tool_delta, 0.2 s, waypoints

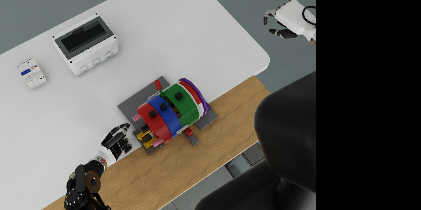R 333 909 684, -67 74 -5, -66 -56 51, 19, tips -110 117 151, -123 162 166, -106 114 121, -122 112 104, -143 110 95. L -93 1073 432, 51 -32 80, -23 84 49, 3, tips 48 122 185, 51 163 195, 52 125 145, 71 130 131, 93 133 126. Camera 1173, 0 91 42, 100 0 0

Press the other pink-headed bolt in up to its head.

R500500500500500500506t500500500i500499500 L520473479497497502498t500500500i500500500
